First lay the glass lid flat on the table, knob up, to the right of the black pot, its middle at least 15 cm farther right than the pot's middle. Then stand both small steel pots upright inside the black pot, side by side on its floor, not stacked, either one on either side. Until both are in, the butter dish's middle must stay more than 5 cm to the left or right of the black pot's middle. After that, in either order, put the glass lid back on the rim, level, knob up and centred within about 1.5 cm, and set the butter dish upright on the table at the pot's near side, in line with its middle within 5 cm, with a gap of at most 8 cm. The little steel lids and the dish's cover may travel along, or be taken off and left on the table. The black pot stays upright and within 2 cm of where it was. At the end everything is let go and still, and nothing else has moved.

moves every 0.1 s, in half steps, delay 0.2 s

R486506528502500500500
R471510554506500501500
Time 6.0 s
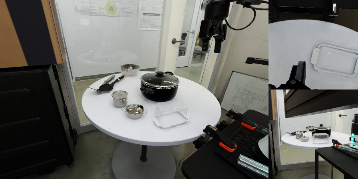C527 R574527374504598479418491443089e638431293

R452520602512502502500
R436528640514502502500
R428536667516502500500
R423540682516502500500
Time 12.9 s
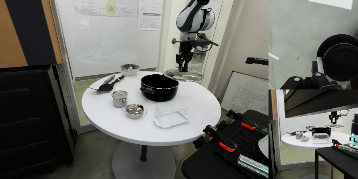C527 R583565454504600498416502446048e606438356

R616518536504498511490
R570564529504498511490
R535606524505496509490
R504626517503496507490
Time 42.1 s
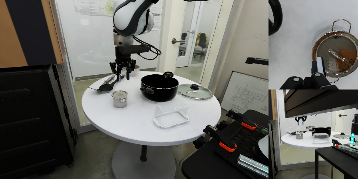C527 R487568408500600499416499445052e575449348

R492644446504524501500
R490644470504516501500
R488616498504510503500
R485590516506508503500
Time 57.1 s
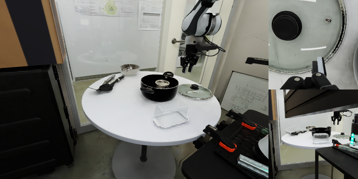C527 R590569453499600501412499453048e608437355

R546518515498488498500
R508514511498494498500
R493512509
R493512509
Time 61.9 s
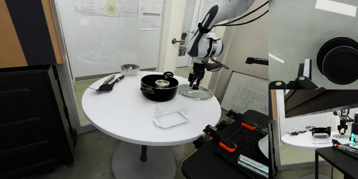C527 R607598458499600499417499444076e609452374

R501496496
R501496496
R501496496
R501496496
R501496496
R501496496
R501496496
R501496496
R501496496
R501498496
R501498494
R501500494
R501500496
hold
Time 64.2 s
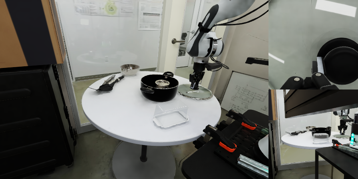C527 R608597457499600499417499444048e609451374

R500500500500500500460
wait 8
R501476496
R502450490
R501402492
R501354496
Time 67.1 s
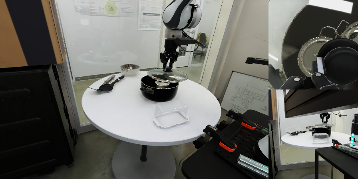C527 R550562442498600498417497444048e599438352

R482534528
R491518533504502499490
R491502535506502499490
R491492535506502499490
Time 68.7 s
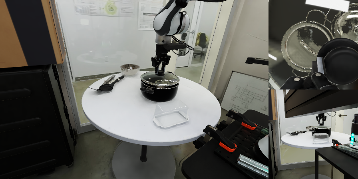C527 R541569446500600499417500445048e593443357

R503496496
R503498494
R505500491
R505504493
R503510492
R503514492
R503520494
R503518496
R502516498
R500512498
R500510498
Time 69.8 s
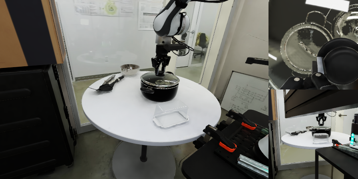C527 R541570445500600499417500445048e593443358

R500508498
R500506498
hold
hold
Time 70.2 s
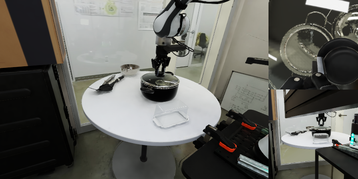C527 R542571445500600499417500445048e593443358

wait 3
R500504498502500502532
R500504498500500502532
R500502498500500500532
R501502494498500500525
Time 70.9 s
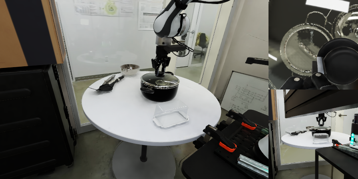C527 R542571445500600500417500445052e593443358

R501502494498500500516
R503502494498500500507
R503502496
hold
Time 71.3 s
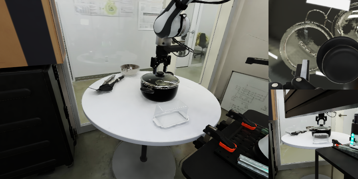C527 R541571445499600500417500445081e593443358

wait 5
R503476494
R505454491
R495438455496480497500
R486426421495462495500
R469448384493440493500
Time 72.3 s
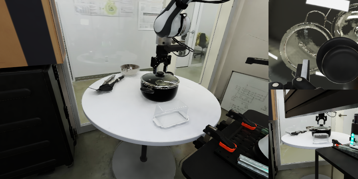C527 R541569445499600500417499445080e594442357

R458476362495426491500
R461500342496418489500
R467516333496414487500
R473518330498414488500
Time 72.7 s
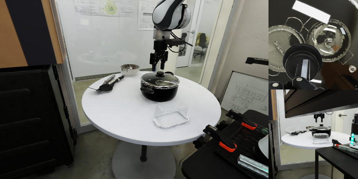C527 R535563430501600496434498425080e596438350

R477516333500412488500
R476516339503412490500
R474518342505412491500
R473530348507414493500
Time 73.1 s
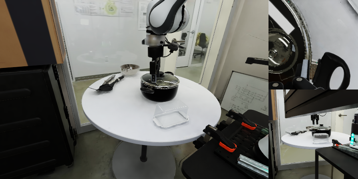C527 R528567404509599494471497404080e595435342

R472542352507416493500
R477550371507424495500
R481554390507434495500
R488536435507456497500
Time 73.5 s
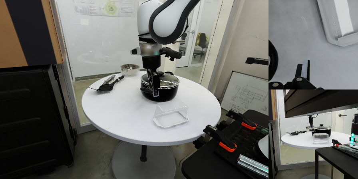C527 R523573379516599499513497401080e594433335

R490522472504474501500
R490510500504486503500
R490506513504492503500
R490504515504494503500
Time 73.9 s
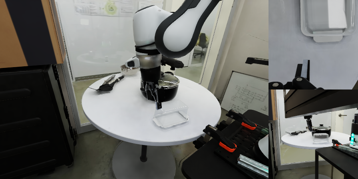C527 R523578366518598504533498406080e592433333

R490504513504494503500
R492504511
R495504507
R495504503
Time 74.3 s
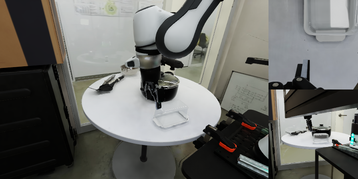C527 R522578367517598505535499406080e592433333

R496502501
R496500499
R496498499
R496498499
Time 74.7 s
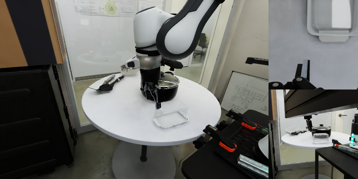C527 R522579368516598506536500407080e592434334

hold
hold
hold
hold
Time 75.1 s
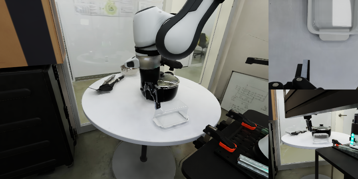C527 R521579368516598506536500407080e591434334

hold
R500528498
R501554496498498500500
R507602497
R512638498
R516640498
R518628499
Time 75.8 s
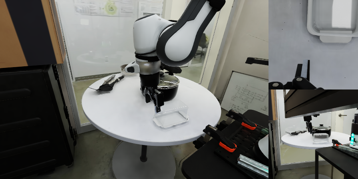C527 R522586368516598506538500408080e587437337

R516592500
R514562502
R506532501
R498512500
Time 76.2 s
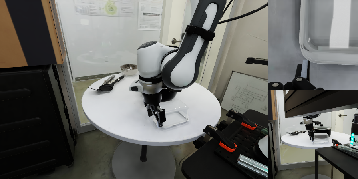C527 R526604368517598505539498408080e578445344

R494500497
R492496497
R494496497
R496496497
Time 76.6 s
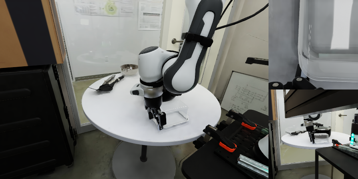C527 R527607369517598505539498408080e576447346

R498496498
hold
hold
R502496498
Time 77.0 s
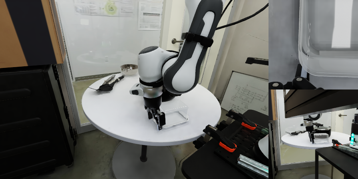C527 R526607369517598505538499407080e576447346

R502498498
R504498499
R504498499
R504498499
R502496498
R502496498
R502496500
R502496500
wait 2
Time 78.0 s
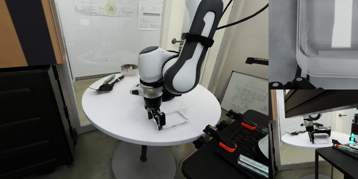C527 R526607368516599505537499407080e576447346

hold
hold
hold
hold
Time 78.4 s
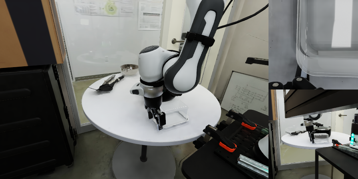C527 R526607368516599506537499407080e576446345

R500502500500498500460
R500502500500498500460
R500502500500498500460
R500500500500500500460
R500500500500500500460
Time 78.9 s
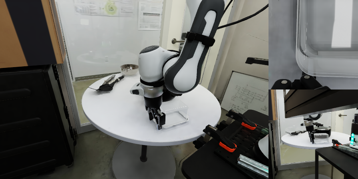C527 R527607368516599506537499407063e576446345

R500500500500500500460
R500500500500500500460
R500500500500500500460
hold
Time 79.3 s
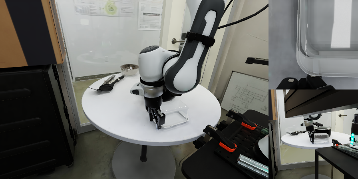C527 R527607368516599506538499407057e576446345

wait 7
R508480501
R516458502
R540452526500494500490
R563450550500492500490
R582462573498488498490
R592476587498486498490
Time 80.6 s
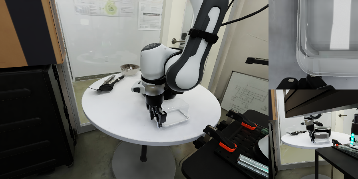C527 R528604370516599507539500408057e579444345

R590488585500486498490
R583494578500486500490
R559508562500488500490
R537518550498490502490
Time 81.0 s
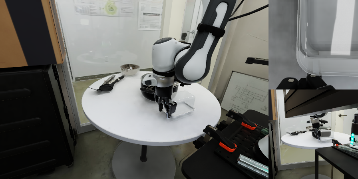C527 R541601382516598508543500410057e586441347

R517524531498492502490
R505532517498494502490
R503534505
R504534499
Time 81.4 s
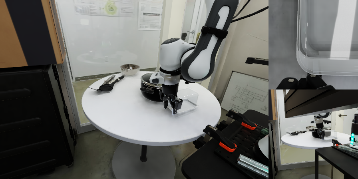C527 R548602389516598508546500411057e588441350

R502526500
R500520502
R495512503
R493510503
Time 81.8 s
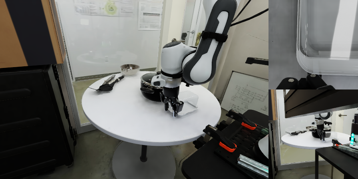C527 R550605389515599508547499412057e587443351

R493508503
R493508503
R495508503
R495508505
R495506505
R495504505
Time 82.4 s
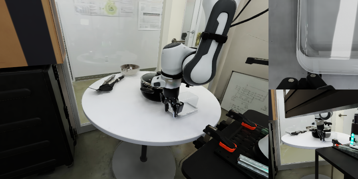C527 R550606388515599507548499412057e586443352

R497504504
hold
hold
hold
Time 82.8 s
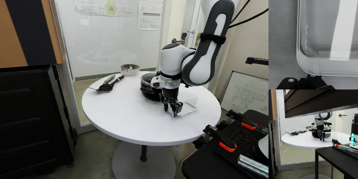C527 R549606389515599508547499412057e585444352

hold
hold
R500498500500500500523
R500498500500500500523
R500498500500500500523
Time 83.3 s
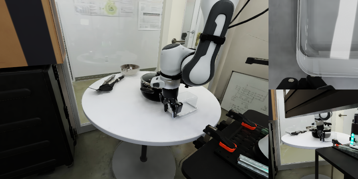C527 R549607389515599508547499412057e585444353

R500498498500500500516
R502498498500500500508
hold
hold
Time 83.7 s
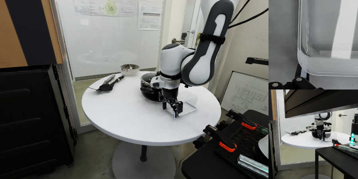C527 R549607389515599508547500412080e585444352

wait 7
R496472489
R489446482
R479392477
R474344474
R477320480
R486314488
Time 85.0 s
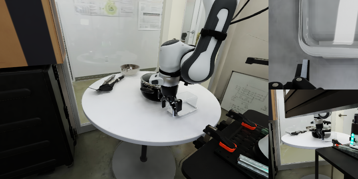C527 R546601388515599508547500412080e588441348

R502366490
R512422490
R518470489
R516496488494498497500
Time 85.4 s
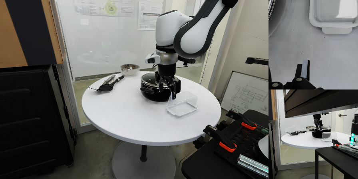C527 R541577387514598510547502412080e600431335

R512502490492498497500
R505500493494498497500
R503498496
hold
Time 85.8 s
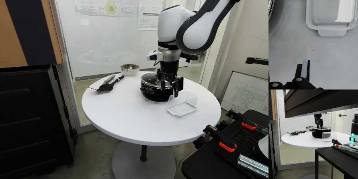C527 R543575386515598509547501412080e602430332

R498496500
R496496501
R495496503
R495496503
